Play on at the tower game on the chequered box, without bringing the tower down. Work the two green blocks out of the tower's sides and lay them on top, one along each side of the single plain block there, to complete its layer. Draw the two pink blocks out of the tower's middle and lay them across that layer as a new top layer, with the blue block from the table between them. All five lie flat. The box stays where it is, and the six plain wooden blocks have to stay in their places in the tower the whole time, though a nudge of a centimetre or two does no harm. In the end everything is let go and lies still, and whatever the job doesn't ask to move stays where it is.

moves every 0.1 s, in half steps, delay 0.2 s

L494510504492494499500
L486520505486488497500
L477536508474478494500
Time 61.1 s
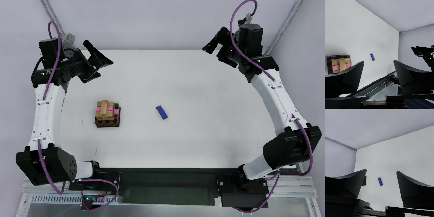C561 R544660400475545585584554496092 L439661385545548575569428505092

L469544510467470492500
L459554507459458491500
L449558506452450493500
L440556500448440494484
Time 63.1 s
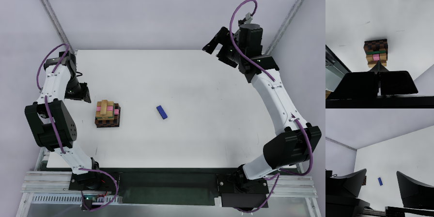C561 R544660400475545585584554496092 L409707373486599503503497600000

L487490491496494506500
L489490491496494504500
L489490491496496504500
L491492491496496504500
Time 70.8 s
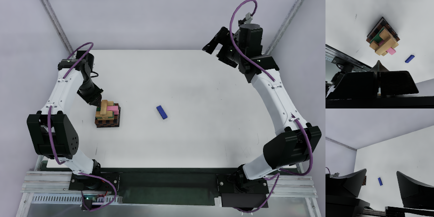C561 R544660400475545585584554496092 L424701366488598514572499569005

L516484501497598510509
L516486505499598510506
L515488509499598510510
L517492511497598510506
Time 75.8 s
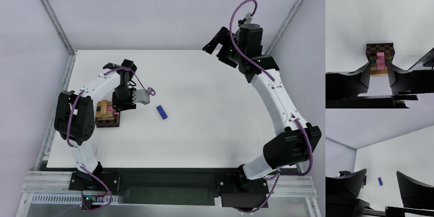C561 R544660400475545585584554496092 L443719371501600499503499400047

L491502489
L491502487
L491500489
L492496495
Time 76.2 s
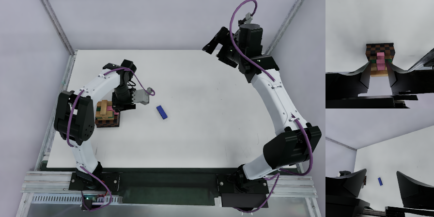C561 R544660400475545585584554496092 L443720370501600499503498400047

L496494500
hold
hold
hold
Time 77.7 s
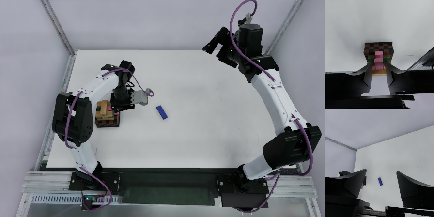C561 R544660400475545585584554496092 L442719370501600499504499400038

L498500502500498502495
L498500502500498500495
L500500502500500500495
L500500502500500500495
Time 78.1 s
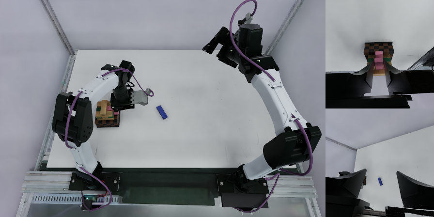C561 R544660400475545585584554496092 L441719370501600499504499400032

L500500500500500500495
L500500502500500500495
L500500502500500500495
L502500502500500500495
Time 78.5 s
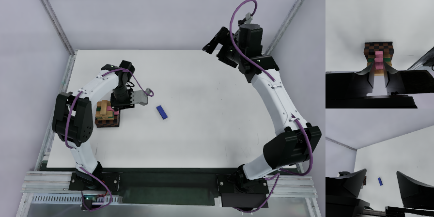C561 R544660400475545585584554496092 L441719370501600499504499400025

L502500502500500500495
L502502502500500500495
L500496500498500500509
L498490498
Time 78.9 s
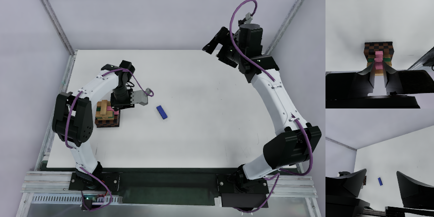C561 R544660400475545585584554496092 L441719370501600499504499400023

L498486498496498496500
L500484496494498494500
L502486498495498490500
L504490500495498486500
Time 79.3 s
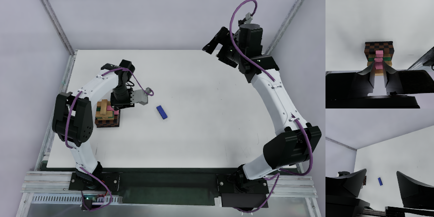C561 R544660400475545585584554496092 L441718370501600499504499400024

L504494498497500486500
L504496498497502490500
L506496498497504492500
L506496496498504494500
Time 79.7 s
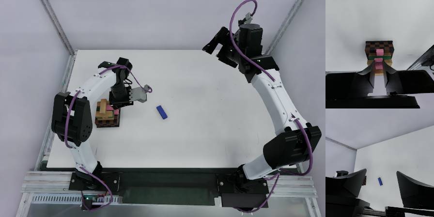C561 R544660400475545585584554496092 L441717370505600498506498400024

L506496498498504494500
L506498498498504494500
L504498498
L502496498
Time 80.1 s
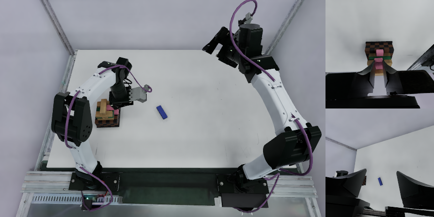C561 R544660400475545585584554496092 L441717370506600498505498400024

hold
hold
hold
hold
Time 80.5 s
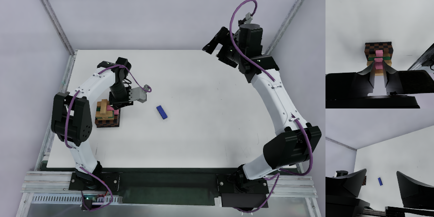C561 R544660400475545585584554496092 L442717370508600497504496400024

L502502504501498492500
L501504508501498484500
L508504507501500486500
L514504505501502488500
L524504502503504492500
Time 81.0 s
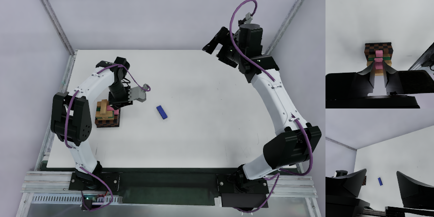C561 R544660400475545585584554496092 L441717370511599496505495400024

L526504502502502494500
L530504502504502494500
L536504501504502494500
L540504501504502494500
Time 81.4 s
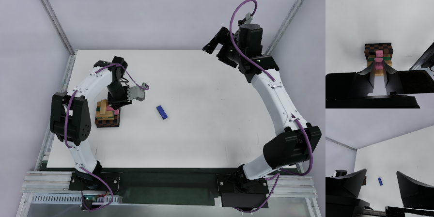C561 R544660400475545585584554496092 L442717370514599495505495400024

L538504501504500494500
L532504500504498496500
L530504498502496496500
L530504496
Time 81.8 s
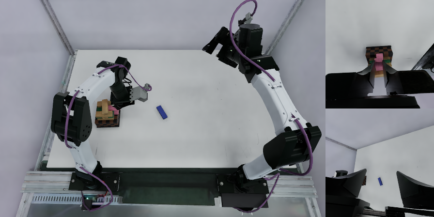C561 R544660400475545585584554496092 L445717370515599496502496400024

L531504494
L526504496
L522504500
L516504501
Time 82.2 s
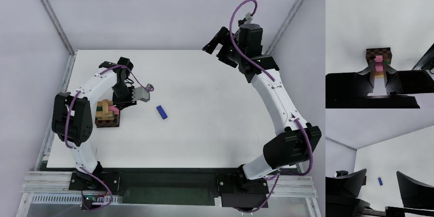C561 R544660400475545585584554496092 L447717370516599496502496400024

L514504501
L514504501
L514504501
L514504501
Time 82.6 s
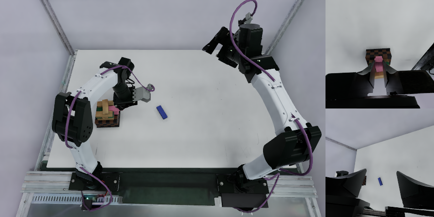C561 R544660400475545585584554496092 L448717369516599496503496400024

L510504499
L504504498
L500504498
L498504498
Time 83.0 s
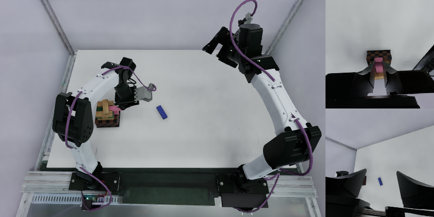C561 R544660400475545585584554496092 L450717370517599498504497400024

L498504496
L498504496
L498504496
L498504496
L498504496
L498504496
L498504496
hold
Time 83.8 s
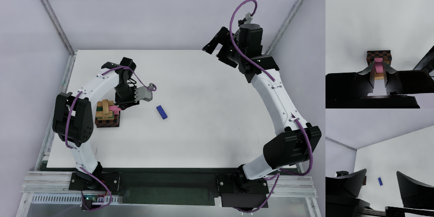C561 R544660400475545585584554496092 L450717370517599498504497400024

hold
hold
hold
L504498500500502500490
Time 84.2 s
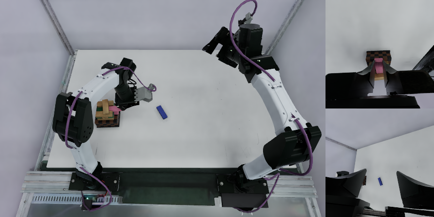C561 R544660400475545585584554496092 L450718370517599498504497400024

L510496501
L518492501
L524488502
L538486503
L548484507
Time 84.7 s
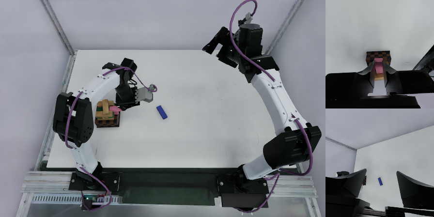C561 R544660400475545585584554496092 L451718369517599497503497400023

L559496510502498506490
L562512508501498512490
L548548507503498516490
L527576512505496518490
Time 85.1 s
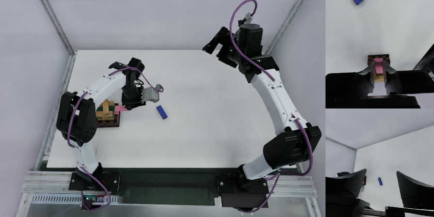C561 R544660400475545585584554496092 L459717369517599497501497400023

L505586518507494515490
L491592519507494511490
L488578521508494507490
L490560527510494505490
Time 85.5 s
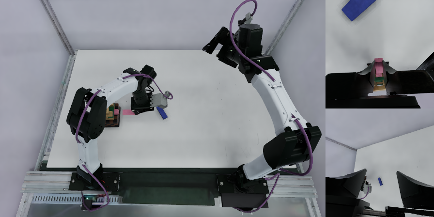C561 R544660400475545585584554496092 L464727367511599495499495400023

L492544529510494503490
L492536525510494503490
L491526519506494504490
L489518515506494506490
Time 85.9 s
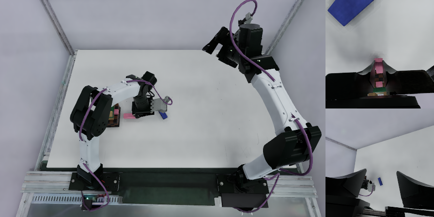C561 R544660400475545585584554496092 L464736368511599496500496400023

L489512515504496506490
L489508513504496506490
L485508513504496506490
L485508511504496506490
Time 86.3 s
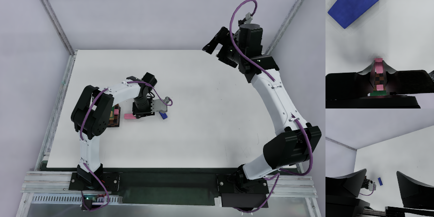C561 R544660400475545585584554496092 L465738369511599498500498400023

L487506511502496506490
L489504507
L494502506
L498498506
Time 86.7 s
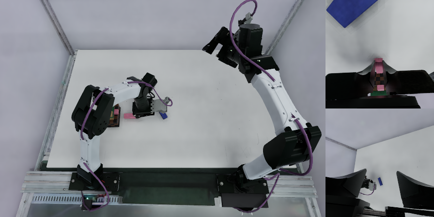C561 R544660400475545585584554496092 L464739369509600499500499400023

L498498506
L498498504
L500498504
hold
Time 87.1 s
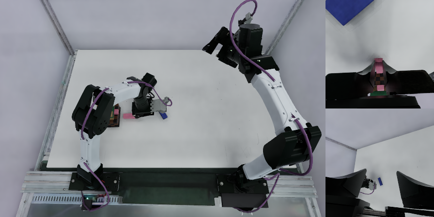C561 R544660400475545585584554496092 L463739370508600499502499400023

hold
L504498500
L504498500
hold
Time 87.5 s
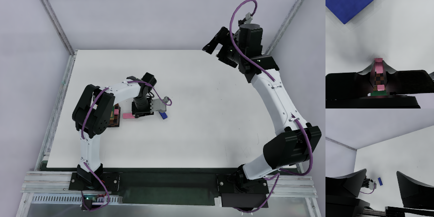C561 R544660400475545585584554496092 L463739370508600499502499400023

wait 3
L502498498500500498521
L502498498500500498521
L502498498500500498518
hold
hold
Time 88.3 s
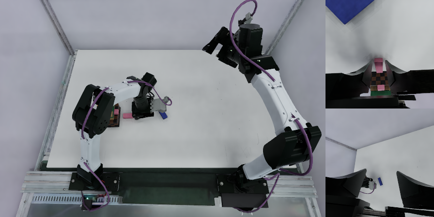C561 R544660400475545585584554496092 L463739370508600499502499400042

hold
hold
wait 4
L500482500
L498466500
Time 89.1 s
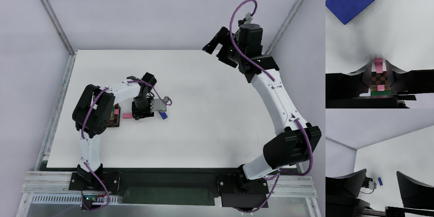C561 R544660400475545585584554496092 L463739370508600498502498400043

L482446499502500502514
L468426500504500506514
L450414502503500508528
L434412503503500512519
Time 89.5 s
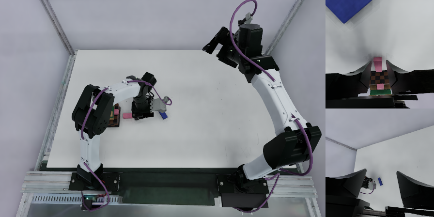C561 R544660400475545585584554496092 L463737369508600498502498400051

L430426501503502514524
L430438497501504516512
L446450496501506516514
L456458499501506514506
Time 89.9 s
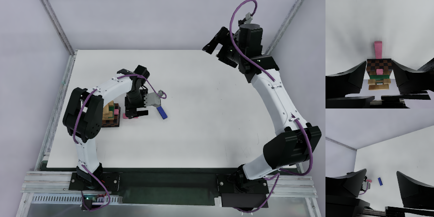C561 R544660400475545585584554496092 L456726370507600500506499400081

L470468502501506510500
L478474502501506508500
L484478505504504506500
L487480507504504506500
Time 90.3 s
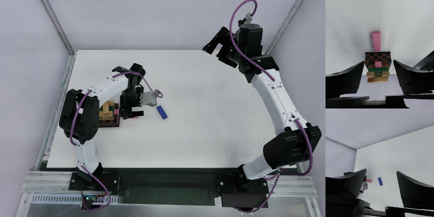C561 R544660400475545585584554496092 L451723369503600498505498400090

L487480507506504506500
L489480507506504506500
L489482507504504504500
L494488506
